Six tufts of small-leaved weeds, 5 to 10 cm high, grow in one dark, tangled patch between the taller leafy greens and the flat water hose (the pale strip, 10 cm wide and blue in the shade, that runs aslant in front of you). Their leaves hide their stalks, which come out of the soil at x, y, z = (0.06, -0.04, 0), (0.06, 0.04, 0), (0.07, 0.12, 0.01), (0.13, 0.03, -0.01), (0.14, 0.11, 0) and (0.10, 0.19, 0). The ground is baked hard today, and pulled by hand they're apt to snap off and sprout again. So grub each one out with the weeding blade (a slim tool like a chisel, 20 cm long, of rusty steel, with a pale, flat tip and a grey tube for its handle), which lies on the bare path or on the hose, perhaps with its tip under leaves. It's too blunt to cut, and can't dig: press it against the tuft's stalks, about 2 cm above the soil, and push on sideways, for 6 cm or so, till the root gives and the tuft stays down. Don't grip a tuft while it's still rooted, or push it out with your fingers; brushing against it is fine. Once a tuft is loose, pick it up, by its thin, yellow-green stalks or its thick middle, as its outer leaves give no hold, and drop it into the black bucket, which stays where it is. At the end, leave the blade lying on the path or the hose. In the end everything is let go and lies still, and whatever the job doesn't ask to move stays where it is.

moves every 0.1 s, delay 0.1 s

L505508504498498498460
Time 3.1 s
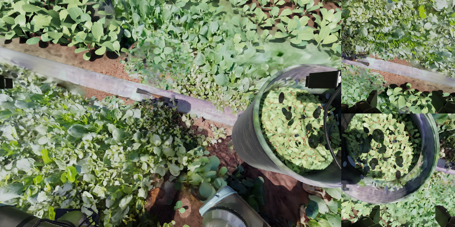C569 R579589299504587550400503503088 L397595305501589545400499503088

L510516508496495497460
L522534516491489493460
L532549524487485490490
L543565531483480487464
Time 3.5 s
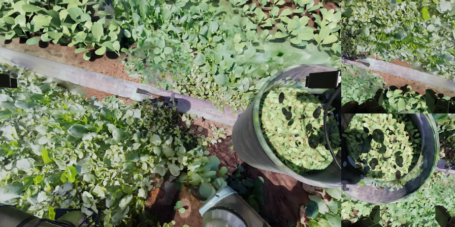C569 R579589299504587550400503503088 L399599306501591542400502499063

L550576536480477485480
L555583539478474484488
L557587541476473483488
L558589541476472483500
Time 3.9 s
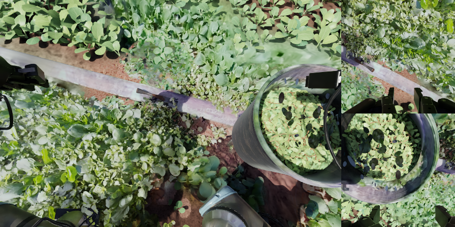C569 R579589299504587550400503503088 L410615315506596528403512480036

L559590542476472483500
L559590542476472482500
L559590542476472482500
L559589543476472482500
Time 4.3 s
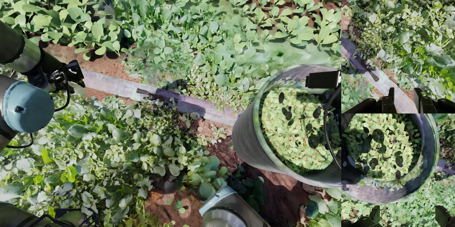C569 R579589299504587550400503503088 L424637325516598511413519455035

L559589543476472482500
L559589543476472482500
L559589543475472482500
L559589543475472482500
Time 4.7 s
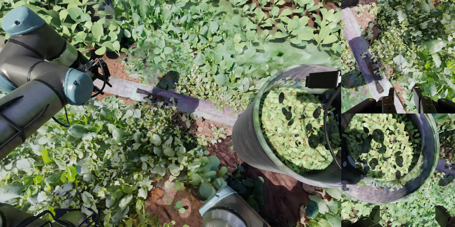C569 R579589299504587550400503503088 L438658335530595497429520432035

L559589544475472482500
L558588543476472483500
L557586543477473483500
L550576537480476485500
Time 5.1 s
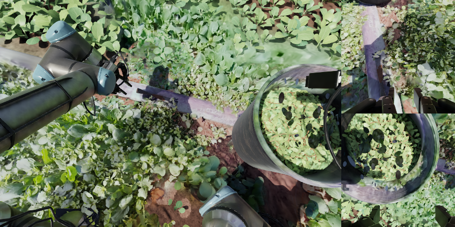C569 R579589299504587550400503503088 L453680346546588487450513414035

L543566532482479487500
L534552525486484490500
L527542520489487492500
L518528514492491495500
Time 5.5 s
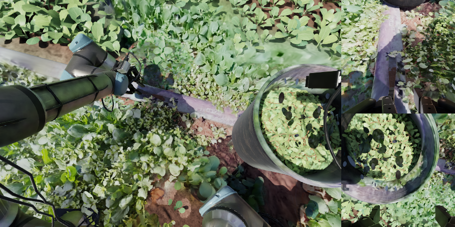C569 R579589299504587550400503503088 L464696354558580484468504405035

L511517509495495497500
L506509505497497498500
L503505503
L501503502
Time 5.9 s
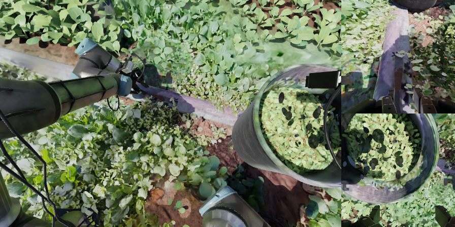C569 R579589299504587550400503503088 L467701357562577483473500404035

L501502501
hold
hold
hold
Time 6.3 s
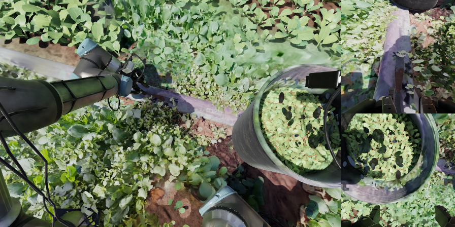C569 R579589299504587550400503503088 L467702357562576483474500403035

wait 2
L502506501500500499500
L505512502500501497500
L510524503499501494500
L515534504498502492500
L514534503498501493500
L512532502498501494500
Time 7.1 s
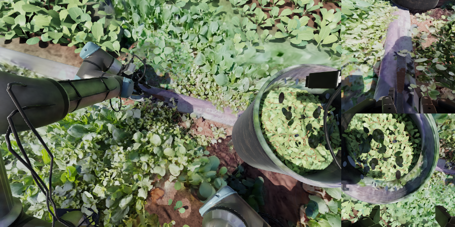C569 R579589299504587550400503503088 L469707358565574482473500404035

L509526501499500496500
L506520500
L504513500
L503508500
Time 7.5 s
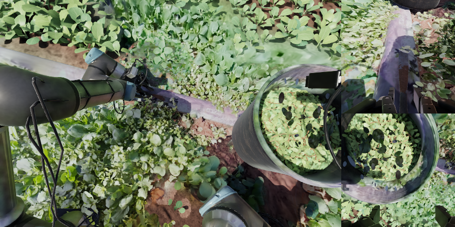C569 R579589299504587550400503503088 L472713358568571481473500404035

L502504500
L501502500
hold
hold
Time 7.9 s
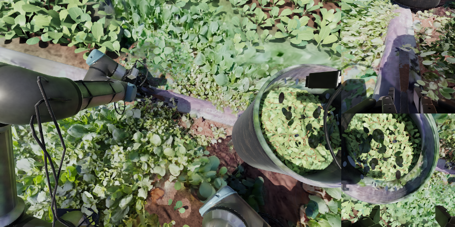C569 R579589299504587550400503503088 L472715358568571481473500404035

hold
L500499500500501500465
L500499500500501500465
L500499499500501500465
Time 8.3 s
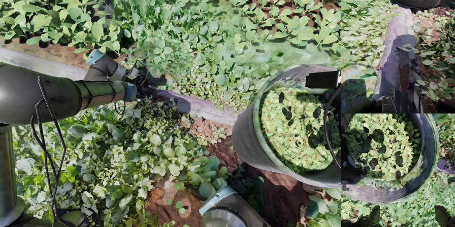C569 R579589299504587550400503503088 L472715358568571481473500404035

L500500500
L500500500500500500481
L500500500500500500488
L500500500500499500488
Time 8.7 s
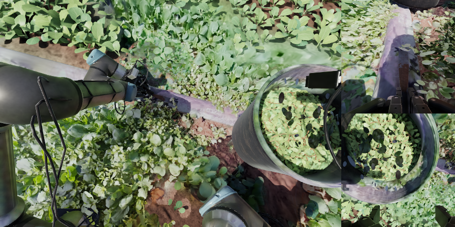C569 R579589299504587550400503503088 L472715358568571480472500404013

L500500500500499500488
L500491500
L500483500
L500458500
L500437499
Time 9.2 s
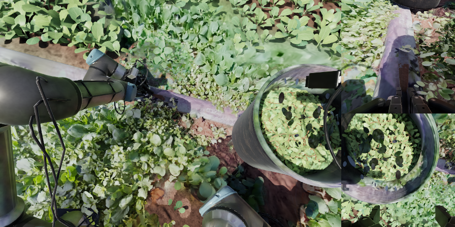C569 R579589299504587550400503503088 L472713358568571481473500404013

L505424492492490505490
L509418484485480510490
L513428477477470515490
L515439472472463518490
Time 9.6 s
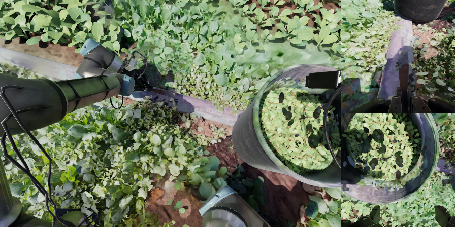C569 R579589299504587550400503503088 L473697357567572482480494402013

L517452469469458519490
L518461468467456520490
L518468467466455521490
L518472466466455521490
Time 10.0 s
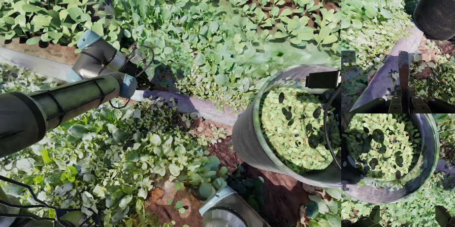C569 R579589299504587550400503503088 L477684350561578484515469406013

L519476466466455521490
L519478466466455521490
L519479466466454521490
L519479465466454521490
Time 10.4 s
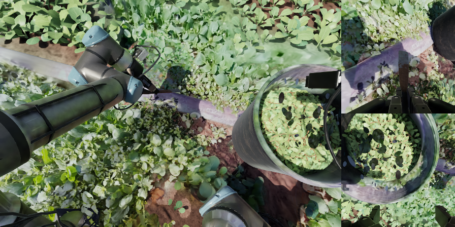C569 R579589299504587550400503503088 L482678342553583482554451431013

L519480465466454522490
L519480465466455522490
L519479466466455522490
L519479466466455522490
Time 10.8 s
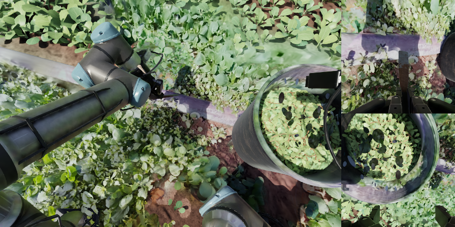C569 R579589299504587550400503503088 L487673333546586476582449473013

L519479466466455521490
L519479466466455521490
L520478466467455521490
L520478466467456521490
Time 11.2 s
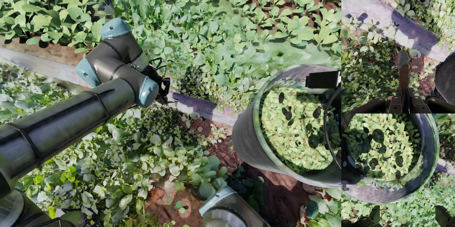C569 R579589299504587550400503503088 L491669325541586468591464519013

L518480470470460519490
L516483473473465517490
L512486479479472513490
L510489484484479510490
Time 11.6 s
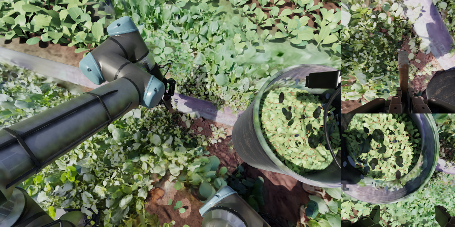C569 R579589299504587550400503503088 L496664318540583460582488556013

L506492490490486507490
L504495494494492504490
L502497497497496502490
L501498498
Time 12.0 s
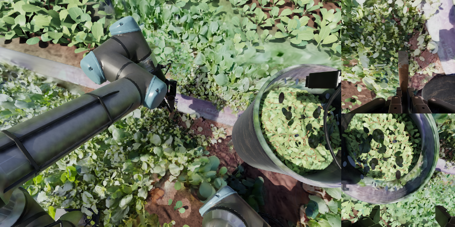C569 R579589299504587550400503503088 L497662315540581457574500568013

hold
hold
hold
hold
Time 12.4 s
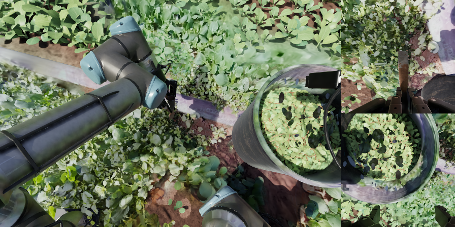C569 R579589299504587550400503503088 L498662314540581457573501568013

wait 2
L500508501
L500516501
L500537501
L500556500
L500564500
L500567500
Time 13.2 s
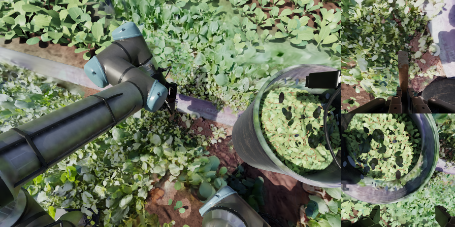C569 R579589299504587550400503503088 L498668315540581457573500568013

L499556499
L499545499
L497530504
L495519510
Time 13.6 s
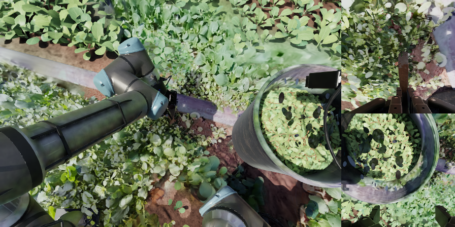C569 R579589299504587550400503503088 L498682315540581457573500568013

L493511517
L491506524
L489504527
L489504529
